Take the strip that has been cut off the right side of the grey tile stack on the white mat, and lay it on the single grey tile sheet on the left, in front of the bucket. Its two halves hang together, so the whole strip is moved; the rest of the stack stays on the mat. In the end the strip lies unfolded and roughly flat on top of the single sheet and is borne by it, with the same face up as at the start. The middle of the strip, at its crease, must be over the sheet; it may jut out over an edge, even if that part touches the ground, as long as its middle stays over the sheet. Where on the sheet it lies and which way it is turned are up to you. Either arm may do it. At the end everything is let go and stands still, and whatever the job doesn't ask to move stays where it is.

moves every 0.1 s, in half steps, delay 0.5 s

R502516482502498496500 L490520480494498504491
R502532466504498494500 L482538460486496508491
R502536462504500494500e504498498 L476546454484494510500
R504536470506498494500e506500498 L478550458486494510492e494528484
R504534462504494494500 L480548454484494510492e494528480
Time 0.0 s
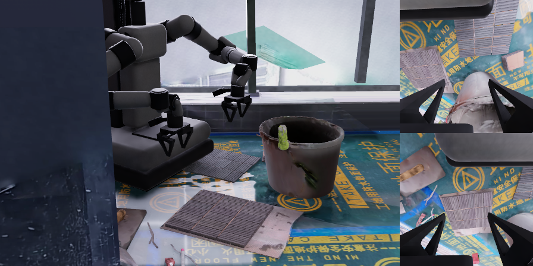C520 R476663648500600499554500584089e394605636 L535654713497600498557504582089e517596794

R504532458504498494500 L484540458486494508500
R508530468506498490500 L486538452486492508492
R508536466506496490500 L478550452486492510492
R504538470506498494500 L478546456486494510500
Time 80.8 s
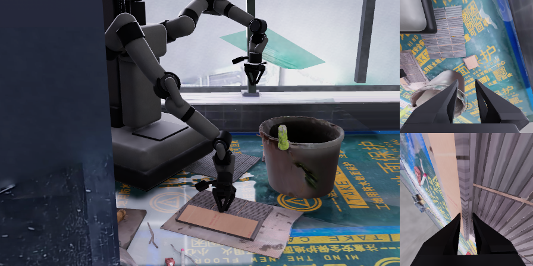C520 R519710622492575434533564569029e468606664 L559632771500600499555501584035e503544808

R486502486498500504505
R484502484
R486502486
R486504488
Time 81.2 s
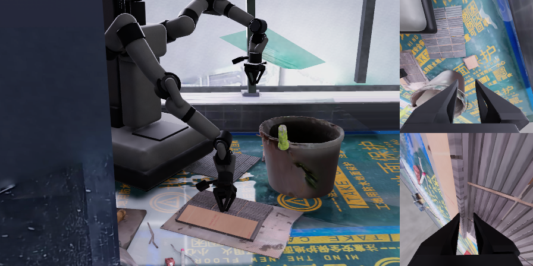C520 R519711623493574434533565569028e468607665 L559632771500600499555501584035e503544808

R486504488
R488506492498500504495
R488506494498500504495
R492506500500498502493
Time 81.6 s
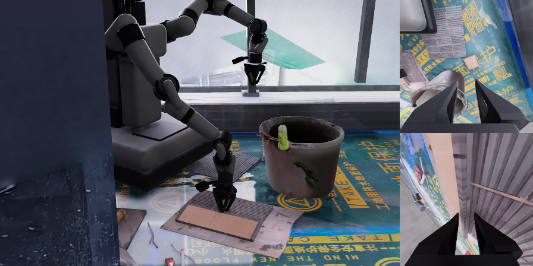C520 R519711621492574433533565569032e467608664 L559632771500600499555501584035e503544808

R494502502
R494500498500500502494
R494498496
R494498496
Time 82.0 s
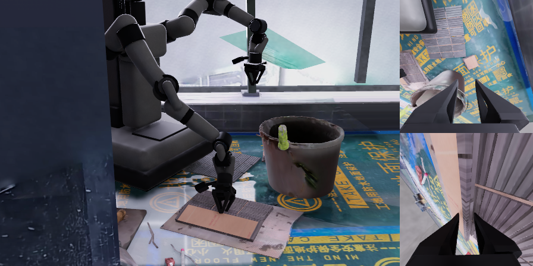C520 R518711620492573433533566568029e467608664 L559632771500600499555501584035e503544808

R494496496
R492498496
R492498494
R496500496
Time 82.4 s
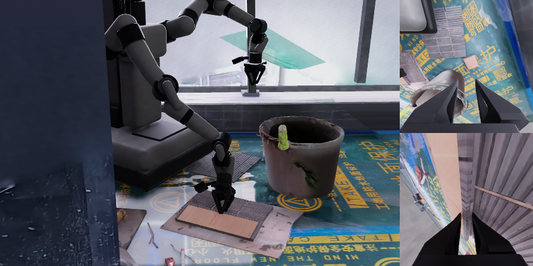C520 R518711620492574433532566568022e467608664 L559632771500600499555501584035e503544808

R496500494
R494500494
R492500496
R494500496
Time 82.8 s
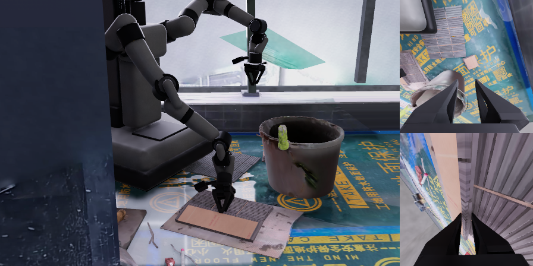C520 R518710621492574433532565569021e467607663 L559632771500600499555501584035e503544808

R496500496
hold
hold
hold
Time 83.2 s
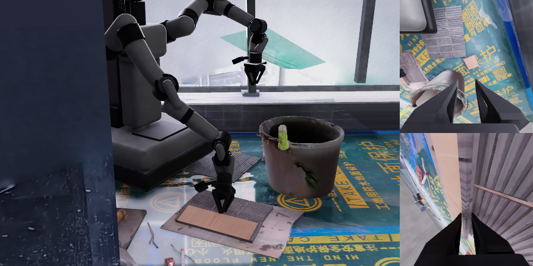C520 R518711621492574433531566569020e467607663 L559632771500600499555501584035e503544808

R502498504
R504496508502502500500
R504494506
R504496504502504498506
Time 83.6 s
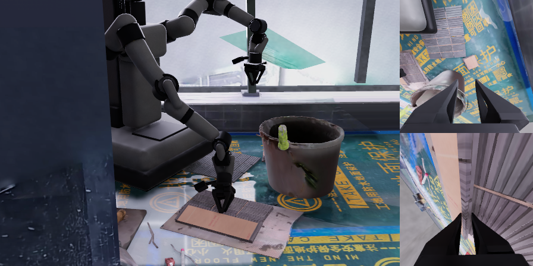C520 R518710620492574433532566568020e467607663 L559632771500600499555501584035e503544808

R504498502500504498506
R506498500502504498507
R504500496
R502506504
R498510508
R498510506
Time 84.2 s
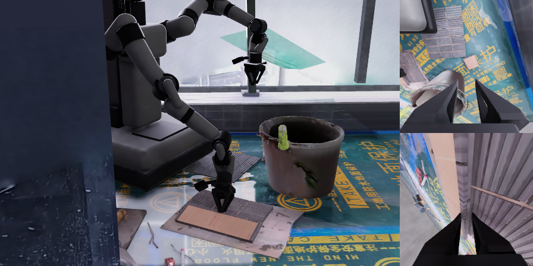C520 R517710621491575434533565569024e467607663 L559632771500600499555501584035e503544808

R500508502
R502506502
R500504502
R496504496
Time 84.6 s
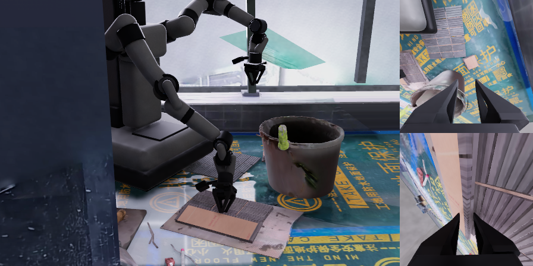C520 R518710619490574434535565568028e467607664 L559632771500600499555501584035e503544808

R498504498
hold
hold
R500502498
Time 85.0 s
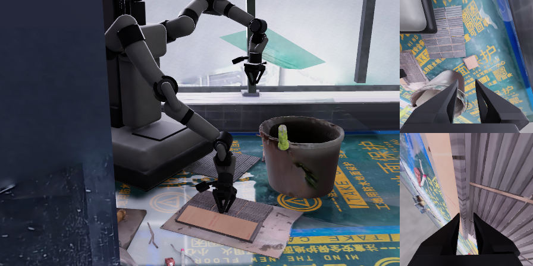C520 R518711620491575434535564568028e467609664 L559632771500600499555501584035e503544808

R498502496
R496502494
R494502490500500498500
R494502490
R492500488
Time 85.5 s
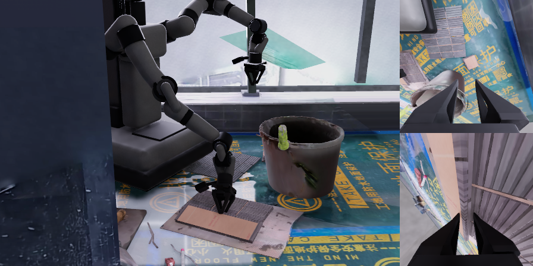C520 R518711620491575434535564568028e466609663 L559632771500600499555501584035e503544808

R494502490
R494502488
R494502492500502500495
R496504502500500500495
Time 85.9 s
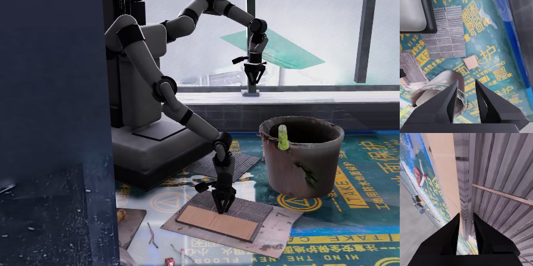C520 R518711620492576435534563569028e466609663 L559632771500600499555501584035e503544808

R500502502500500500494
hold
R500502500500500502494
R500500502500500500494
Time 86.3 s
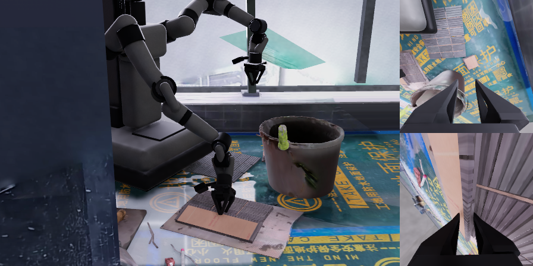C520 R517711618492575435535564569028e465609662 L559632771500600499555501584035e503544808

R500500500500500500490
R500498502
R500496502
R500492500
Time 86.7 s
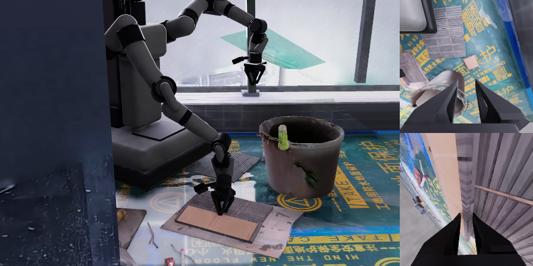C520 R517711618492575435535564569024e465609662 L559632771500600499555501584035e503544808

R502488496
R502486494
R502488494e508486500
R502492494e510488504
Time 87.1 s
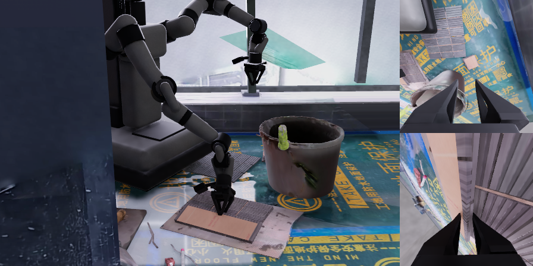C520 R517711618491575435535564569024e465609662 L559632771500600499555501584035e503544808

R504492492
R508494498
R508494498
R506494498
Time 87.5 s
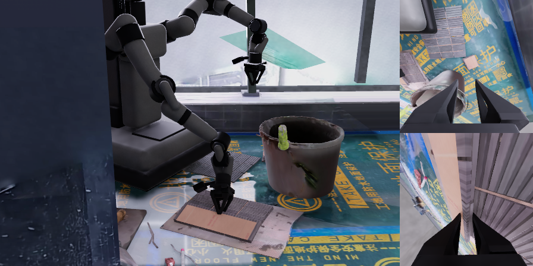C520 R516711619491576435535563569023e464608661 L559632771500600499555501584035e503544808

R504496496
R506494496
R506496498
R504496498
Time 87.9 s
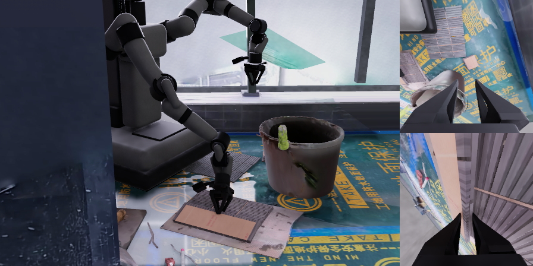C520 R516710618490575435535564569023e465607661 L559632771500600499555501584035e503544808

R504496498
R502498498
hold
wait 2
R500496498500500500489
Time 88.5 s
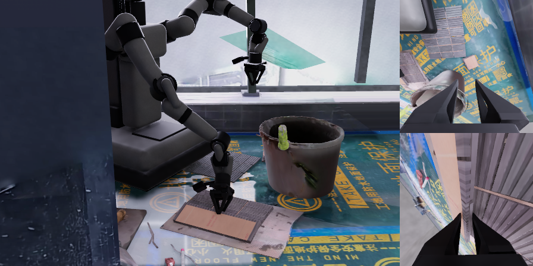C520 R516710618491575435535564569022e465606661 L559632771500600499555501584035e503544808

R498492496
R500488496
R500488494e498488494
R498486494e498488492
R496484492
R496482490
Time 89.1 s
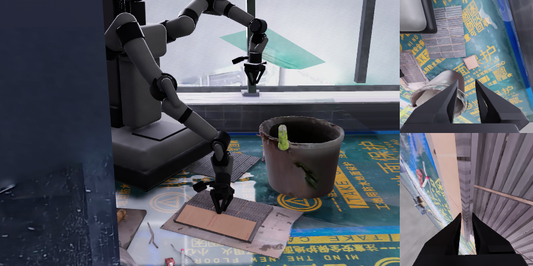C520 R516710618491576435535563569022e465606661 L559632771500600499555501584035e503544808

R494482488
R494482488498500502489
R494482486
R492482486
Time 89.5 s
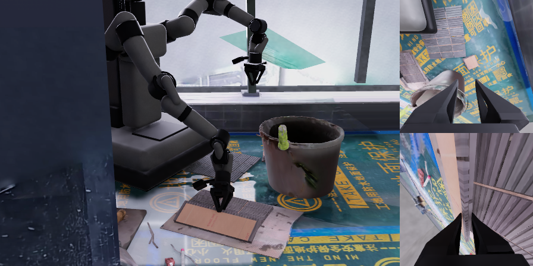C520 R516707617492576436535563569019e464604658 L559632771500600499555501584035e503544808

R490482484
R490482484
R490484482
R490484482
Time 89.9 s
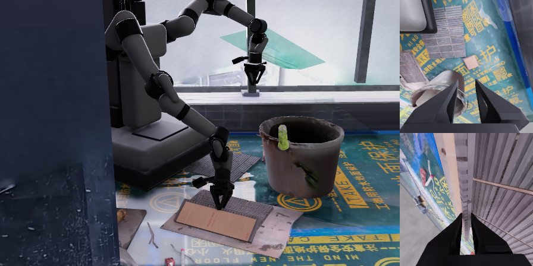C520 R516705616492576436536562570017e462602655 L559632771500600499555501584035e503544808

R488484482
R486484480504500500490
R484484480512500496490
R478486478520500492490
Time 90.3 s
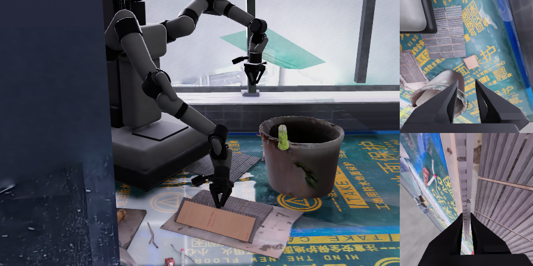C520 R515702615492576436536562570015e460601652 L559632771500600499555501584035e503544808

R472486476522500490490
R468488478524502488490
R464490478524502490490
R462492480524502490490
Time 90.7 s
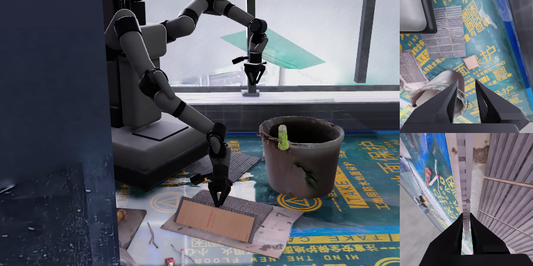C520 R514700613493578438537560571014e457599649 L559632771500600499555501584035e503544808

R460494482524500490490e448488470
R460496484524500490490e450492474
R462500486524502490490
R472502490514502496490
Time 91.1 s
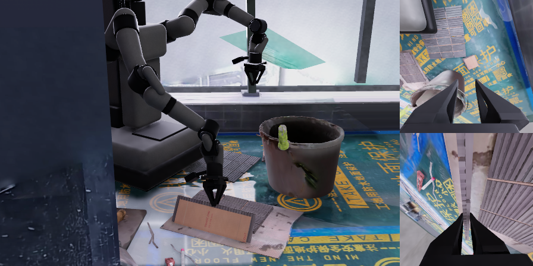C520 R510697610501588452541543580014e449594641 L559632771500600499555501584035e503544808

R476504492512500496490
R478504496512500496490
R478502496512500496490
R480504496510500496490
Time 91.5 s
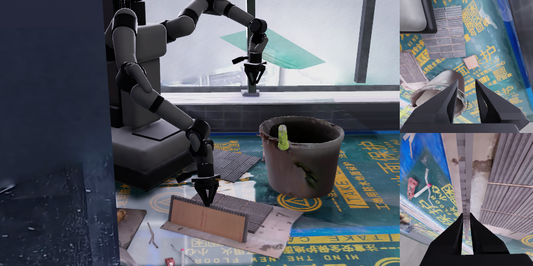C520 R505695607509594468544525586013e440591636 L559632771500600499555501584035e503544808

R482504498510500496490
R482504496510500496490
R486504498508500498490
R486504498508502498490
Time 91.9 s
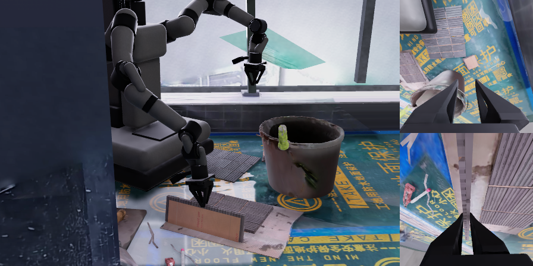C520 R501695605513596477545515588013e436590634 L559632771500600499555501584035e503544808

R486506496510502498490
R488504498508500498490
R490504500
R490506500
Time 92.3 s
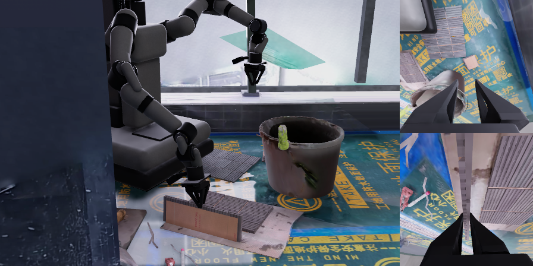C520 R499695605517597483545508589013e434589633 L559632771500600499555501584035e503544808

R490506500
R490506500
R492502500
R494502498
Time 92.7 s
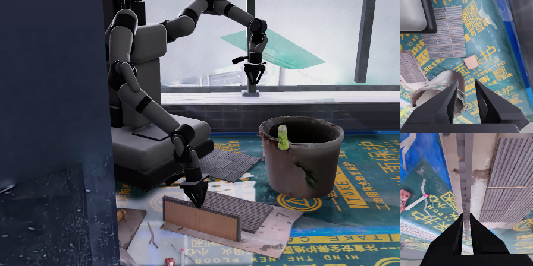C520 R498695604519597487545503589013e434589633 L559632771500600499555501584035e503544808

R496502498
hold
hold
R494504502
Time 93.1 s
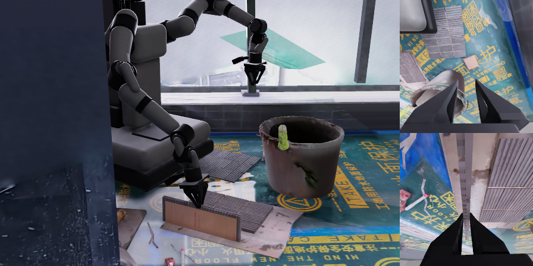C520 R498695604519597487545503589013e433589633 L559632771500600499555501584035e503544808

R488506504
R484506506
R484508506502502500490
R488508506504502500514
R492510506
R496512508504500500506
R502512506
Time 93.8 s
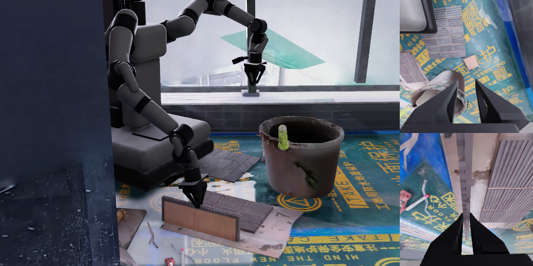C520 R497695604519597488545503589013e433589633 L559632771500600499555501584035e503544808

R506516504504500504500
R500500500500500500500
R500500500500500500500
R498502498
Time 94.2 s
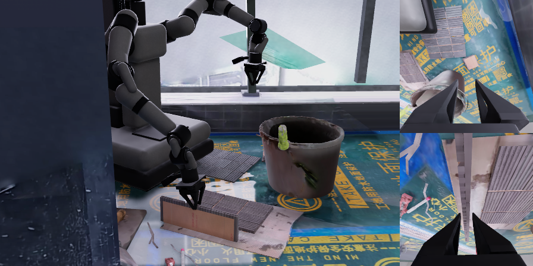C520 R495696604519598489546501589024e432590633 L559632771500600499555501584035e503544808

R498502496
R506500504
R506500504
R510504506504498500500
